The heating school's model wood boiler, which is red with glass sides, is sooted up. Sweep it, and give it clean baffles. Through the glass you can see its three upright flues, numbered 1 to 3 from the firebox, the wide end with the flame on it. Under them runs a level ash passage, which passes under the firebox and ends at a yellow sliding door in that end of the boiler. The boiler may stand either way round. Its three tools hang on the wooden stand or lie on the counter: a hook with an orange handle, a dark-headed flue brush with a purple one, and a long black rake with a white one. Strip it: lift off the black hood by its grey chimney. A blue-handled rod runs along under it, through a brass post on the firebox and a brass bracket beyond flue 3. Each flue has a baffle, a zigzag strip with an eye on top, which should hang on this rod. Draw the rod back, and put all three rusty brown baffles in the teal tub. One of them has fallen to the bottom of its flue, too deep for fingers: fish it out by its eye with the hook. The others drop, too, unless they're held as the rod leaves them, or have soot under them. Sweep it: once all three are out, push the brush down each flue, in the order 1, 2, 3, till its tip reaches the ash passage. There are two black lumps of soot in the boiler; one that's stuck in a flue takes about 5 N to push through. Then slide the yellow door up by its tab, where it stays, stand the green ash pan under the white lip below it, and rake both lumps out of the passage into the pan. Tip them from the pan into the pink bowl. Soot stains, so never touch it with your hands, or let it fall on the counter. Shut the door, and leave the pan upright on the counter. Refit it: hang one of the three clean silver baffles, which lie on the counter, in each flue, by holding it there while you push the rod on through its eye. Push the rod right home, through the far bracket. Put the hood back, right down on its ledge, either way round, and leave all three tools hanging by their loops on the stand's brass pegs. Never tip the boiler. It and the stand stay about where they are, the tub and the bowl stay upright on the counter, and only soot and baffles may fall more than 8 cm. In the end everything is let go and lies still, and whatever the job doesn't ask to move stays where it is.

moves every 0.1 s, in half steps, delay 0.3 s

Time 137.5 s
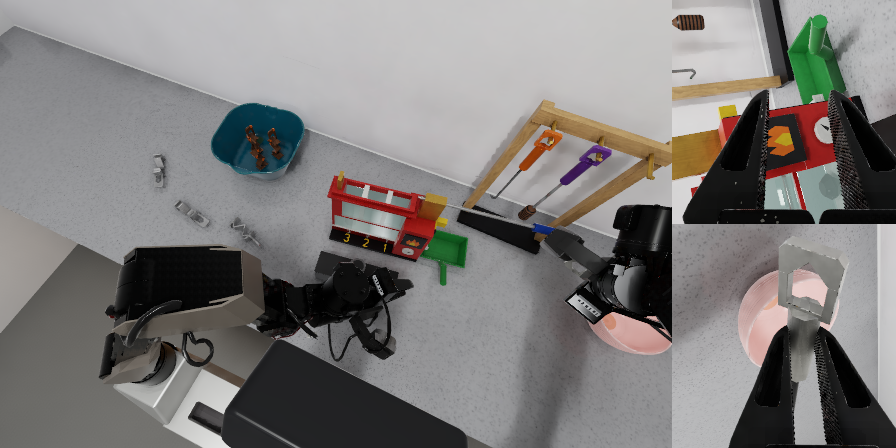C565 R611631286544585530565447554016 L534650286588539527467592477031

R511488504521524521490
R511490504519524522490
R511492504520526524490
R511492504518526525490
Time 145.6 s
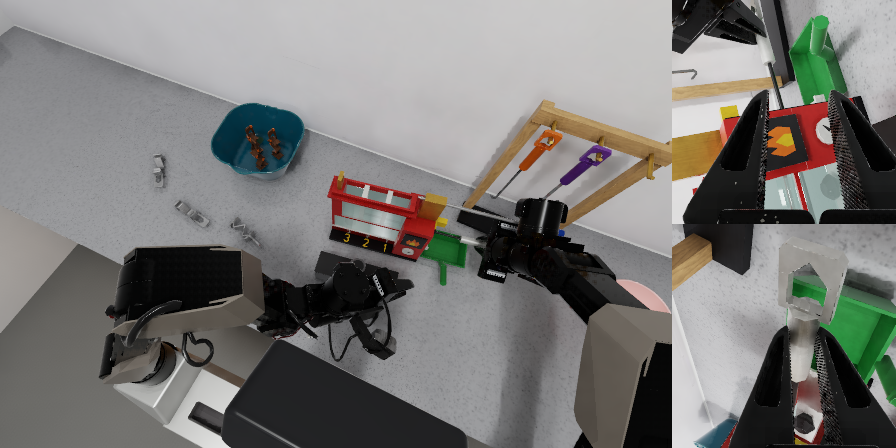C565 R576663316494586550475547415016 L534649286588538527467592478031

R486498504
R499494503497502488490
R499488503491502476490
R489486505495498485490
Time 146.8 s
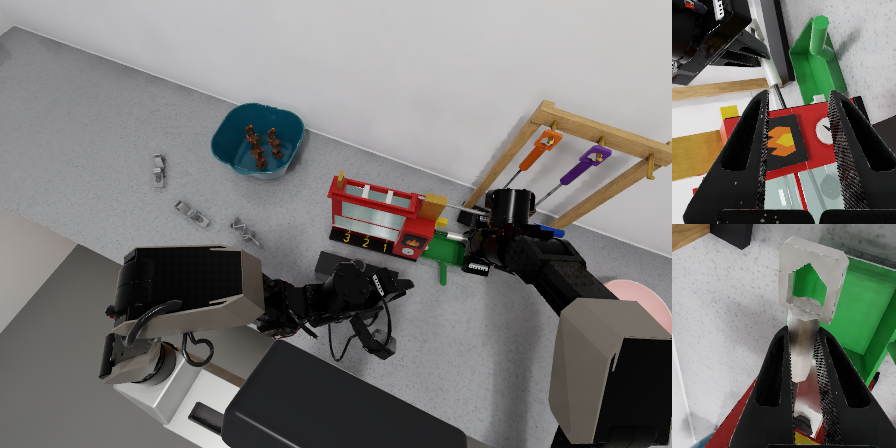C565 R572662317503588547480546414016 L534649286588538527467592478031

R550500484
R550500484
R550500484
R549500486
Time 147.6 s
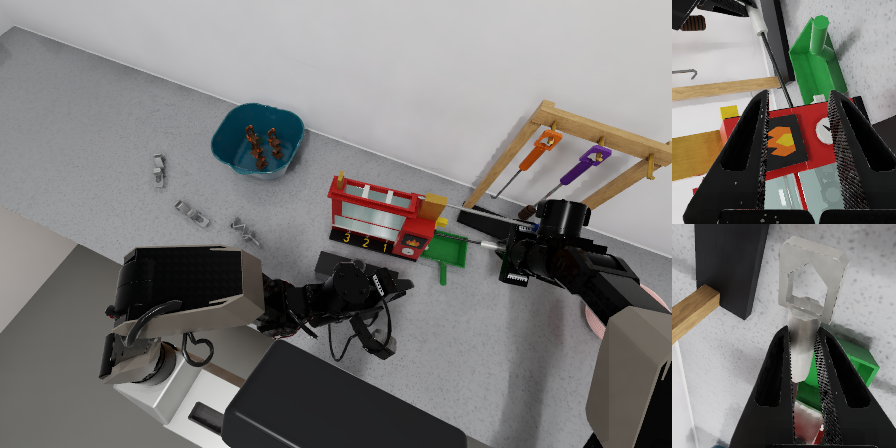C565 R590663312503588547480547414016 L534649286588538527467592478031

R544498486
R542498487
R541498488
R539498489
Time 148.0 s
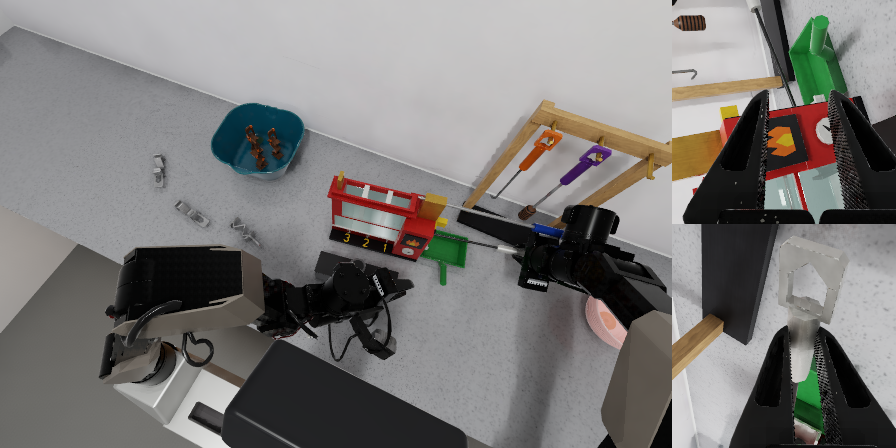C565 R598663310503588547480547414016 L534649286588538527467592478031

R539498489
R537500490
R533500491
R529502491
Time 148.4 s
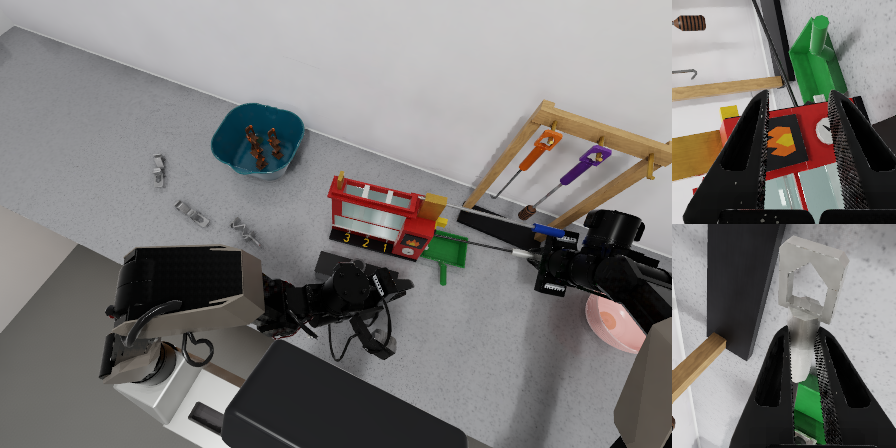C565 R606662308503588547480547414016 L534649286588538527467592478031

R529500491
R529500491
R530500493
R530500493
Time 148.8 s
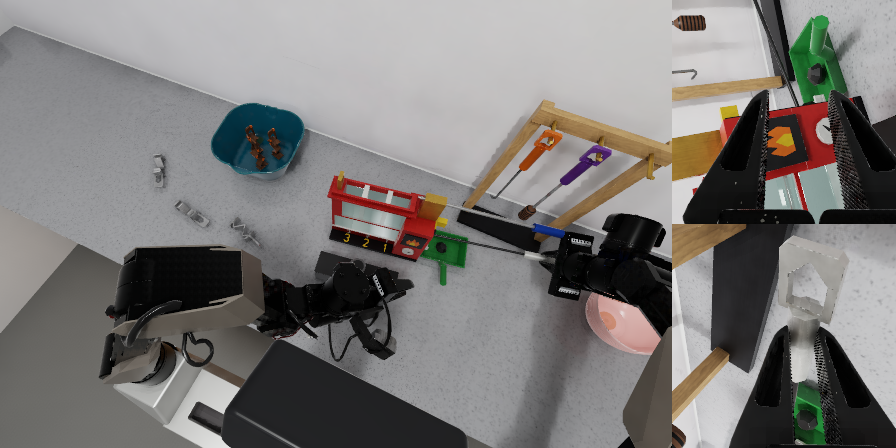C565 R611662306503588547480547414016 L534649286588538527467592478031

R527500492
R529500491
R527498492
R520500495
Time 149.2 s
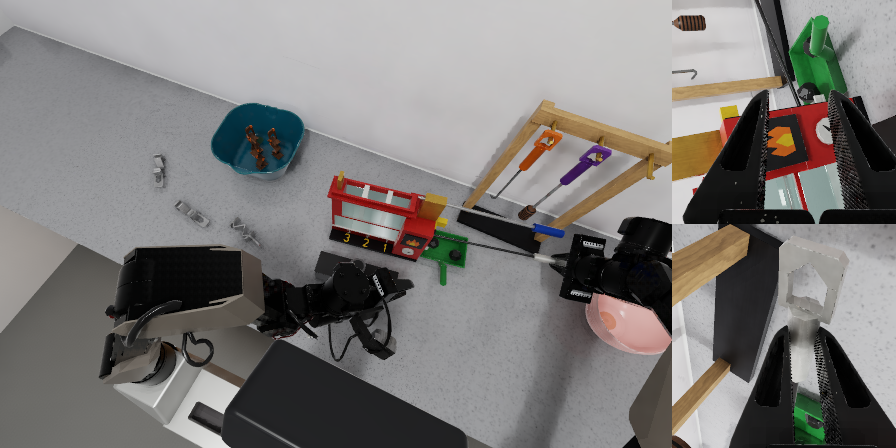C565 R617662305503588547480547414016 L534649286588538527467592478031

R508500498
R508488498
R512476497
R518470496501500497490
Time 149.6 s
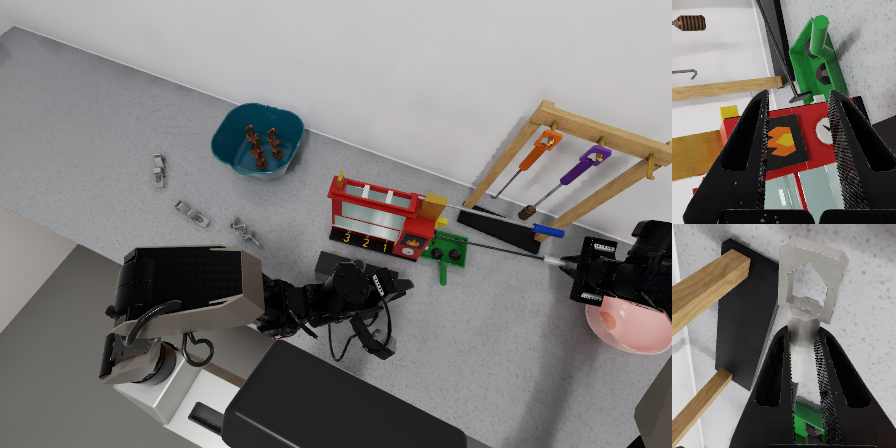C565 R621662303504588547480547414015 L534649286588538527467592478031

R518468496
R518466496
R518464496501500497490
R513480499
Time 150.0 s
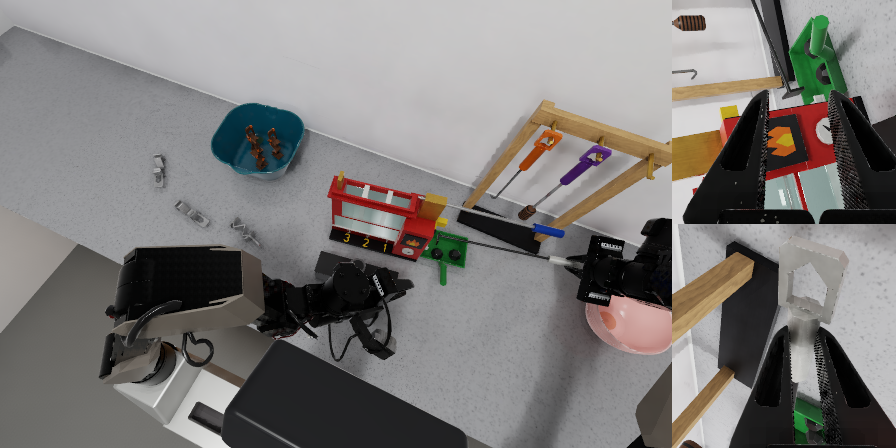C565 R622659303503589546480546413015 L534649286588538527467592478031

R506492499
hold
hold
hold
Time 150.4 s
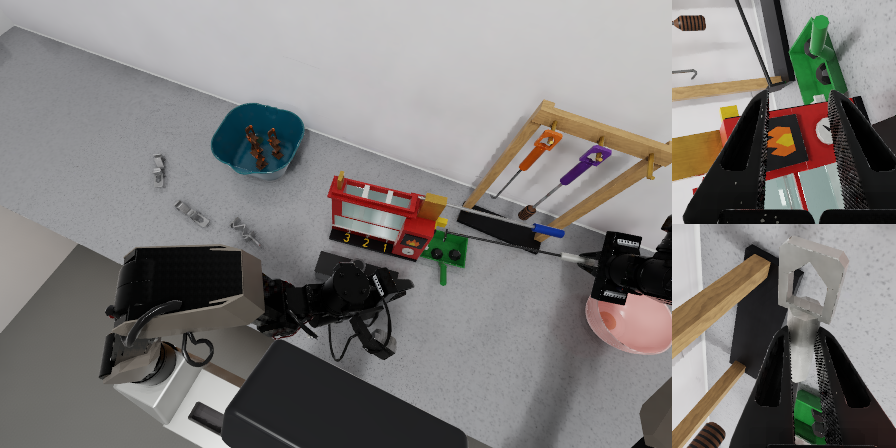C565 R625654302504588547480547414015 L534649286588538527467592478031

hold
hold
hold
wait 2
R504474500505492487490 L477498502490488493511
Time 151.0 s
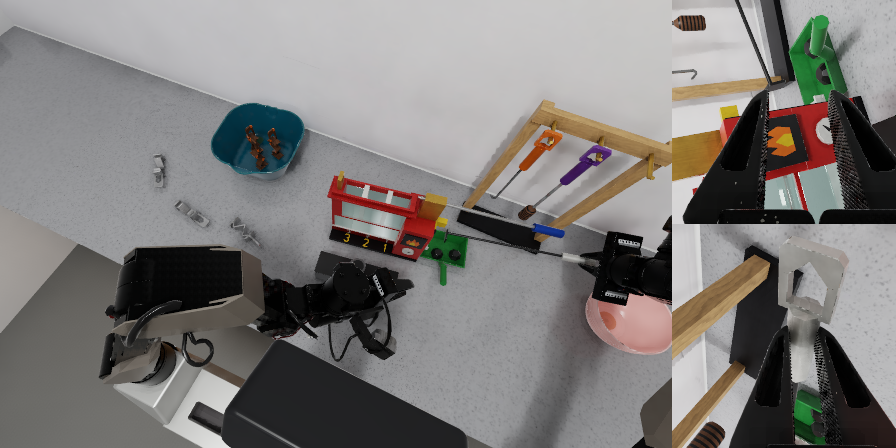C565 R625654302504588547481547414015 L534649286588538527467592478031

R508446498508486474490 L452494505481478487511
R509428496512484468490 L436498505479476488507
R506420499514482467490 L435494508480474489500
R499432494512480468490 L435494508480474489500
R497442493511480471490 L437492507481476487500
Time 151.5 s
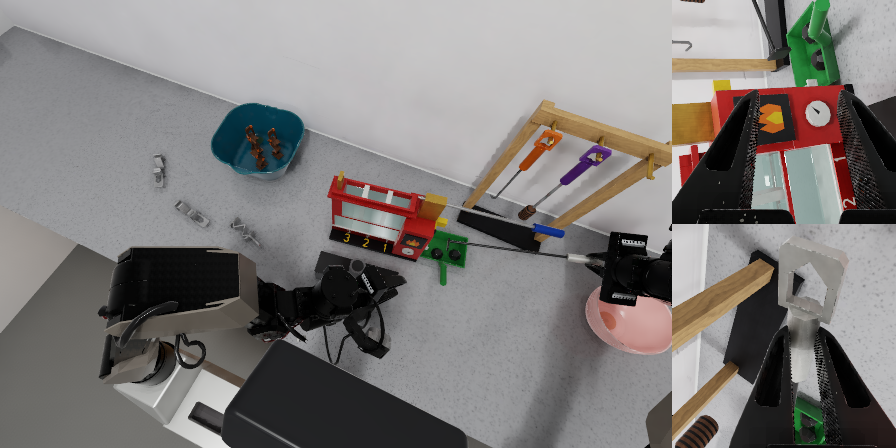C565 R627649301511586549492550414015 L529649287587536533475591466041

R495446489509482472490 L438494509482476489500
R493448490508480470490 L437498511481476491500
R489452490508480470490 L439498515481476491500
R487454491508480470490 L439498519481474491500
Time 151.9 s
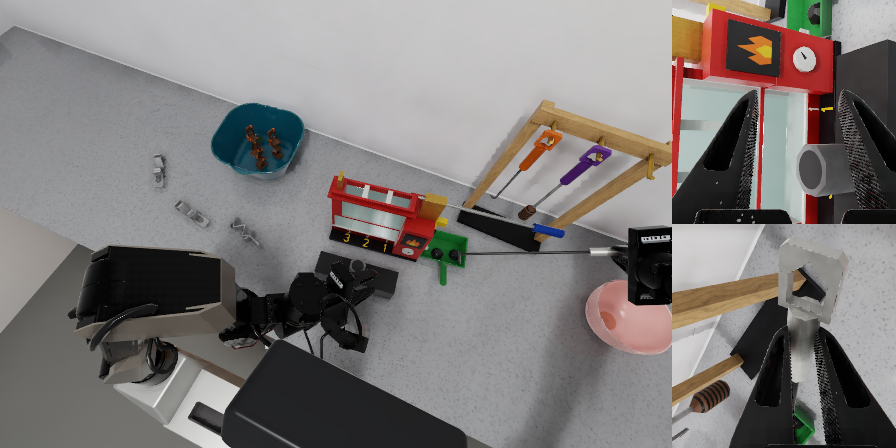C565 R628636300522578558516556419015 L517648290583534544491586450042

R485458491508480470490 L438498522481474493500
R483460492510480469490 L437498525482474495500
R480464494508480470490 L436500529482474495500
R478466495509480472490 L437500531482474495500
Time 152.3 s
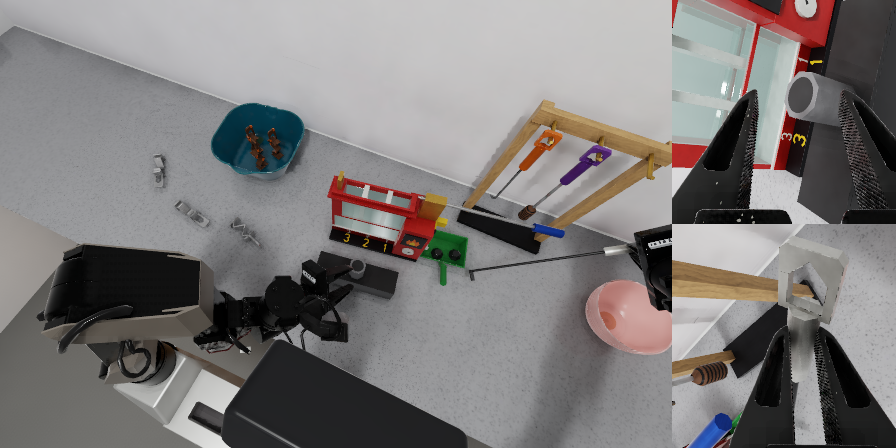C565 R627626299529569566540554426015 L506648292577537552506577437042

R478468499509480472490 L436502534485474496500
R478470499510480469490 L438502533486476498500
R474470501510480469490 L439504535484474499500
R472472502509482472490 L438502537486474498500
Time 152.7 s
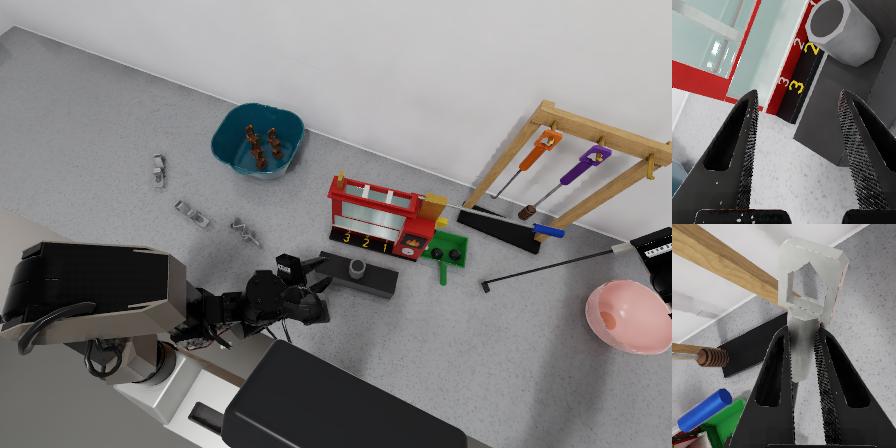C565 R624619298533558574562546436015 L495649297569542559520568429042

R471472504511480471490 L438502537486474498500
R472474506511480471490 L437504536486474498500
R471476509511480471490 L440504536486476498500
R469474514511478471490 L440504536486476498500
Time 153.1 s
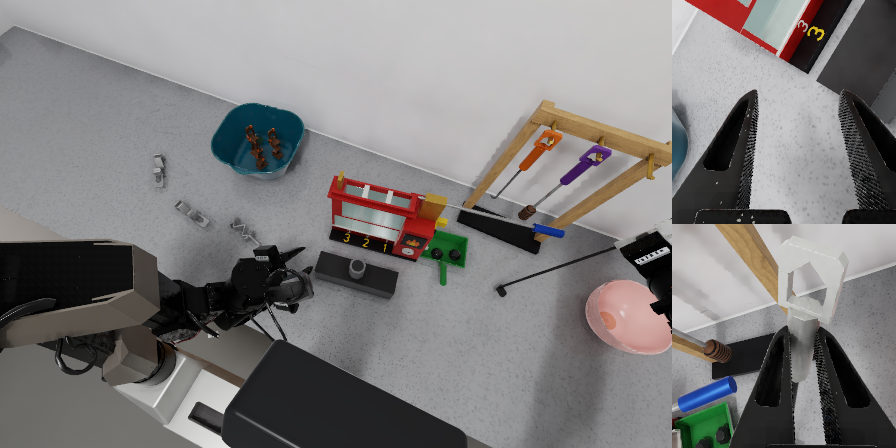C565 R620613299534546582579533449015 L484651303559548565532559426042

R469474519511478471490 L436504538486474498500
R469472523512478473490 L438502537487474495500
R467472528510478473490 L439502539487472495500
R469472532510476473490 L439504539488474497500
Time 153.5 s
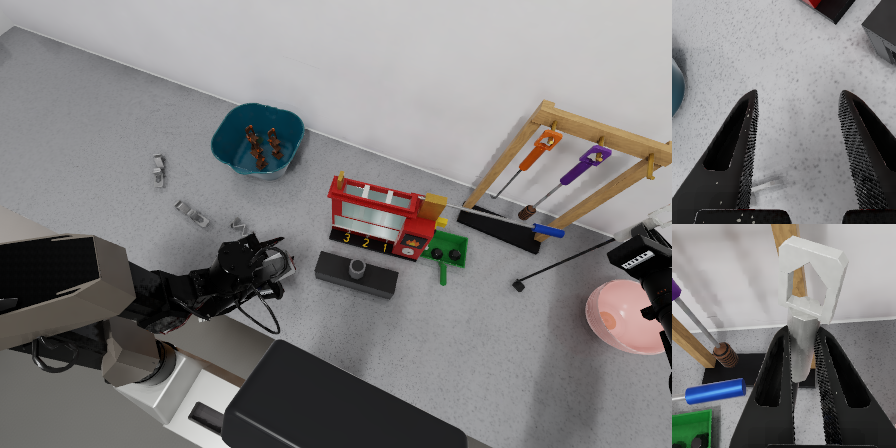C565 R615608301530533590591517463016 L473652309550555567544551426042

R479484521507486486490 L439504539488474497500
R493496510 L439502539487474495500
R497498503 L439502539487474495500
L437502540487472495500
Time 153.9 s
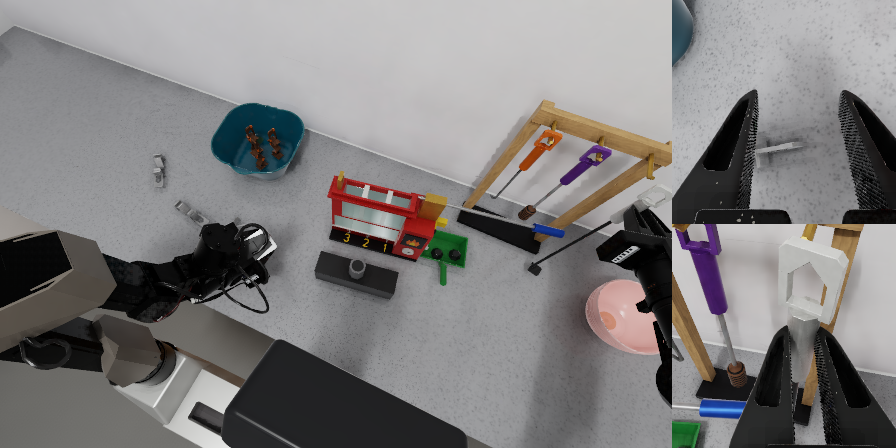C565 R610602306521522595598501478016 L462654315541561568556542429042

L437504540487472495500
L436504538487474495500
L436504538485474496500
L433506537485472496500
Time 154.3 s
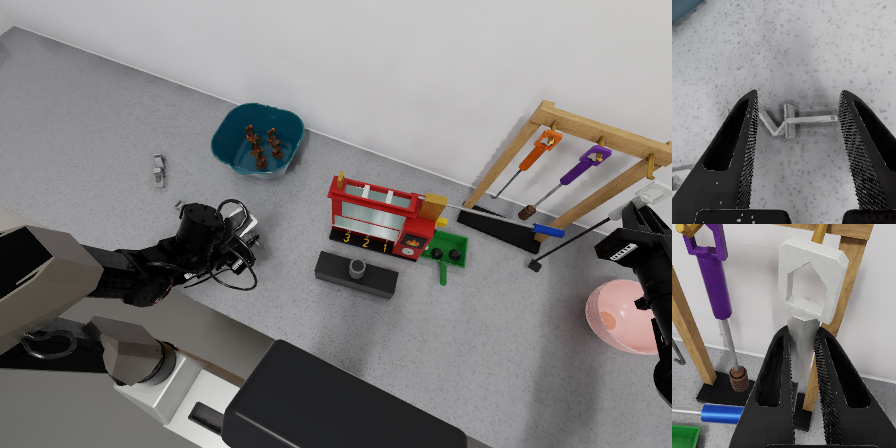C565 R609601306520522596598501479016 L452656321533567566568533434042

L436506538487472495500
L435510536484474494500
L434510535482474495500
L433510535483474497500
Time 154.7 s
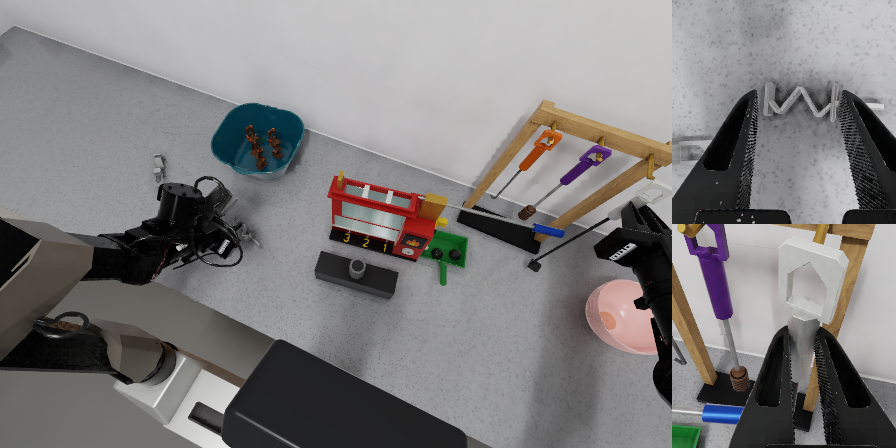C565 R609601307520522596598501479016 L442656327526573564578523442042

L434510535485474496500
L436512534485474496500
L435514532483474497500
L435514532482474495500
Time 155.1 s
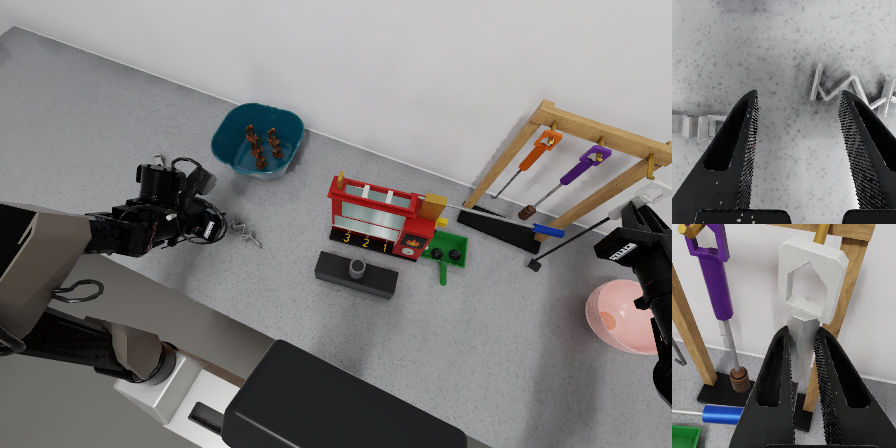C565 R609601307520521596598501479016 L431657333520579559586514452042

L435514532483474497500
L437514531483474497500
L439514530483474497500
L437514531483474497500
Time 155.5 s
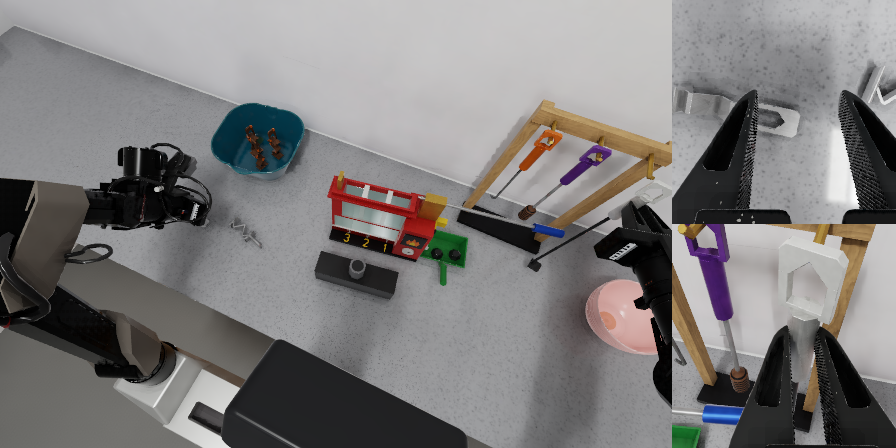C565 R609601307520521596598501479016 L420659339513584552593507464042

L436516529486476498500
L436516529486476498500
L437518527483474497500
L438518528484474499500
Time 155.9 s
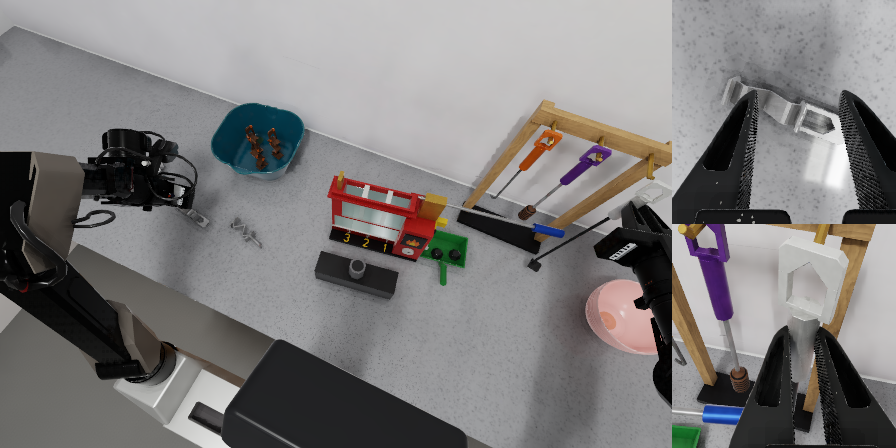C565 R609601307520521596598501479016 L410661345507589545598503479042

L438518528487474500500
L438518528487474500500
L441518525487478500500
L448516522488480499500
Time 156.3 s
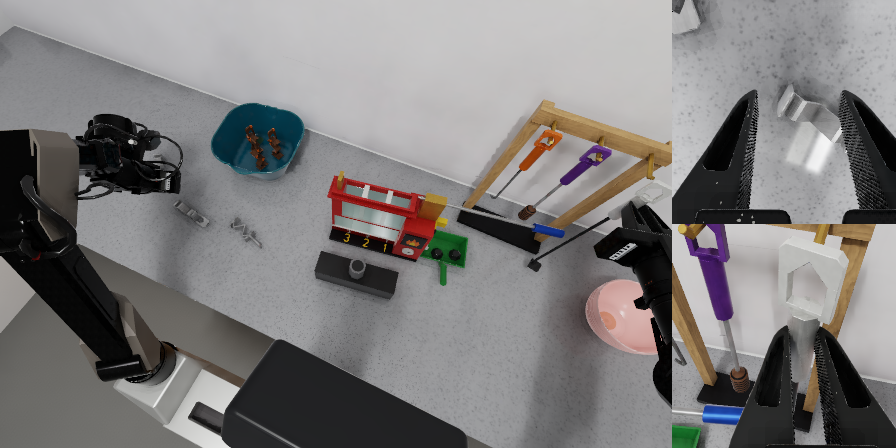C565 R609601307520521596598501479016 L399663351502593537600500494042

L457516516490482498500
L473512508494490501500
L477510506494492501500
L478508506496490500500
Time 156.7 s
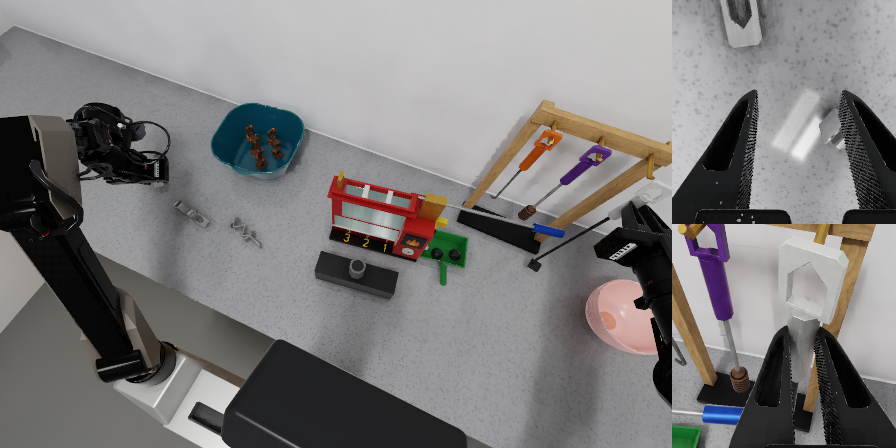C565 R609601307520521596598501479016 L390664356498595531600499508042

L477506506496490500500
L479506503496492500500
L478506506496492500500
L480506505496492500500
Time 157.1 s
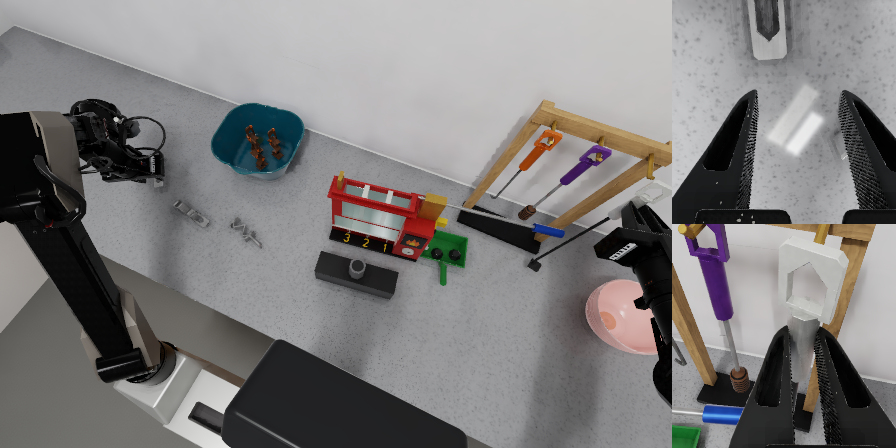C565 R609601307520521596598501479016 L386666358496596528599500513042

L480506505496492500500
L486506502498494501500
L489504501
L493502499
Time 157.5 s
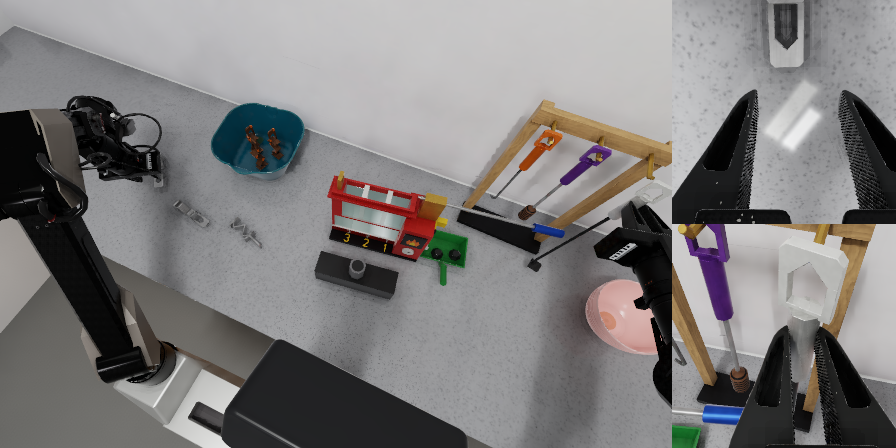C565 R609601307520521596598501479016 L384666359496597525599500517042

L495502498
L495502498
L495502498
L495502498
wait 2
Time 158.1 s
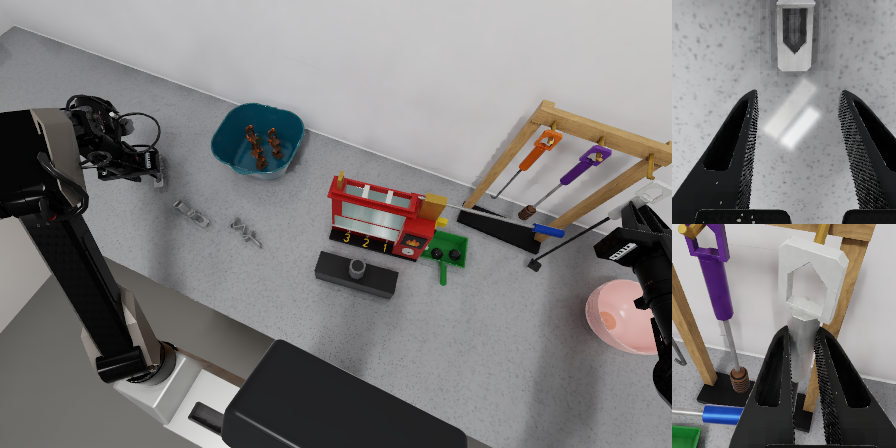C565 R609601307520521596598501479016 L382667359495597524598500519042

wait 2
R503504512500498500490 L501514502500500500494
R506506523498494501490 L500528504500500500494
R513506534 L502538504
R519504536 L503540503
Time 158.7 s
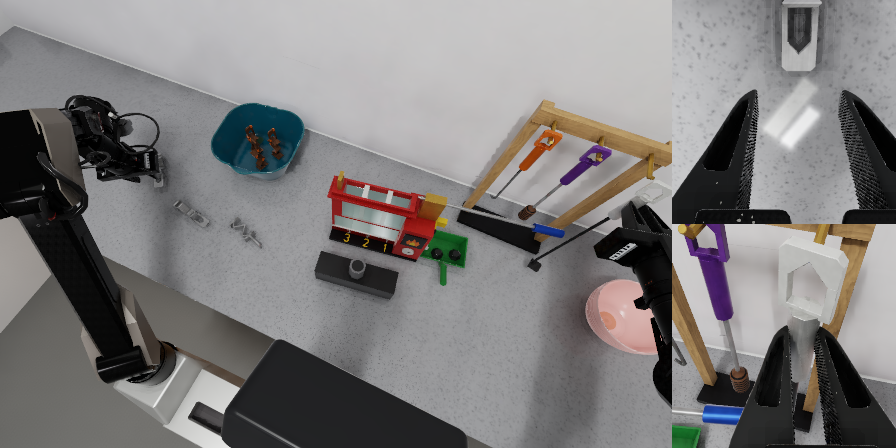C565 R609601307520521596598501479016 L382667359495597525598501519041

R514502522 L503528503
R511504519 L505526502
R511506519 L506526504
R511502519 L508526503
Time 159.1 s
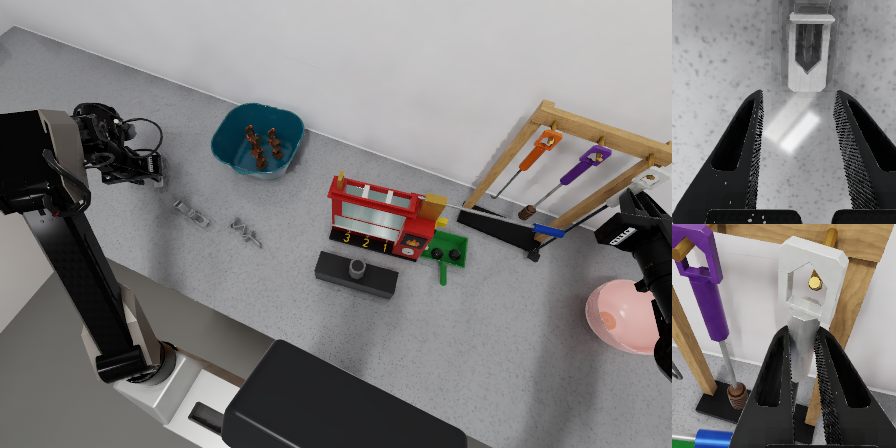C565 R611602313518522596598501482016 L381672360494597525598501520037

R508502512 L507518501
R504508505 L507516501
R503510501 L507516501
R502512499 L507518501
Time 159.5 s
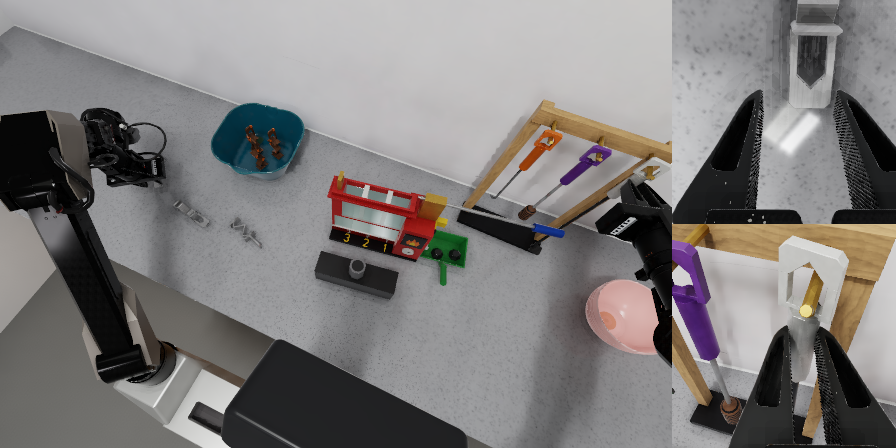C565 R613602317518521596598501482016 L381676361494597525598501520037

R502512499 L507520501
R502512499 L508518503
R502510499 L507512501
R502506499 L506506499
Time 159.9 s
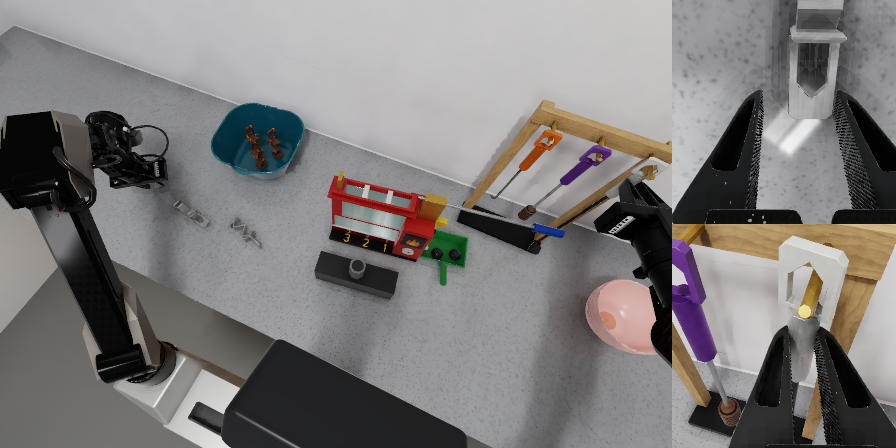C565 R613603317518521596598501482016 L380679362494597525598501520037

R501504497500500500517 L506502499499500498464
R501502497500500500517 L507502501500500500464
R502504499498500501513 L505502502500502500479
L506502499500502500479
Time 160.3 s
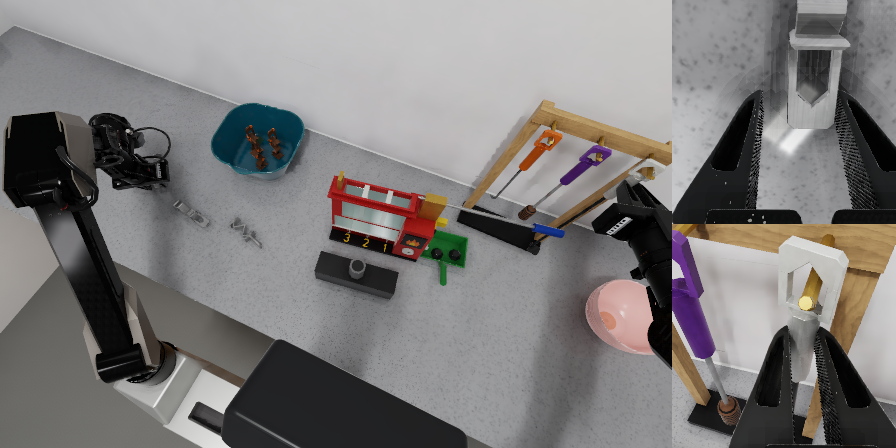C565 R613604317518522596598501482017 L381680362494597524598501521029

L506502499499502498479
L506502499
hold
hold
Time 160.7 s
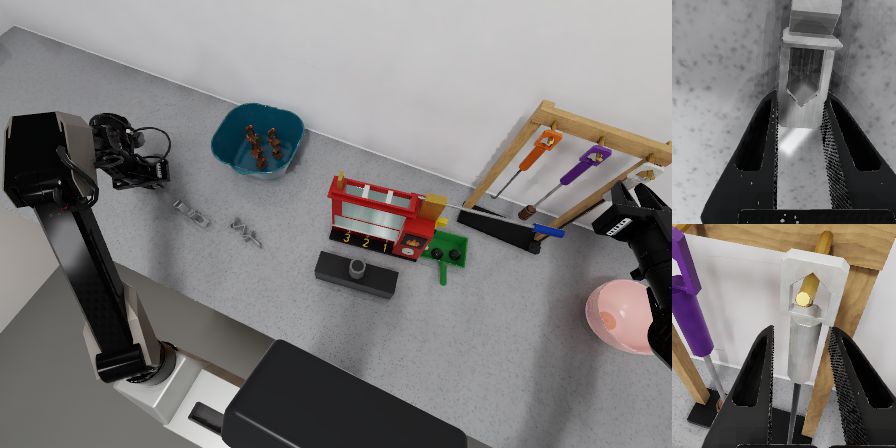C565 R613604317518522596598501482031 L381680362494597525598501521022

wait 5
R495496476 L500486500500490500490
R491490451 L498472501500482500490
R484492441 L498474501501472502490
R479492444502502499500 L494482505502464504490
R466520460496504502509 L496486506503464503490
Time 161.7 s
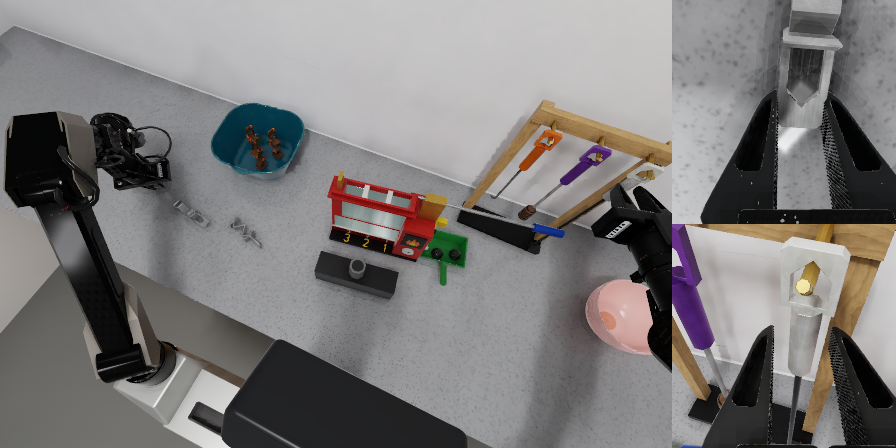C565 R613605315517523596598502482031 L382680361495597523597499524022

R459538477492504502508 L496490506503464503490
R450548488490500502500 L496490506504462505490
R451548489491502504500 L497490508504462505490
R450546488491502504500 L497490508503464503490
